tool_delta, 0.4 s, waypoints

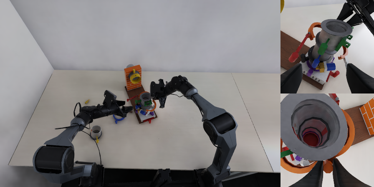R 82 764 502, -44 87 21, 2 -22 97, 13. L -75 731 426, 75 47 47, 65 -34 -68, 60. Camera 929, 0 82 57, 100 0 0

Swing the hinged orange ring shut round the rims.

R499496501500500500487 L500500500
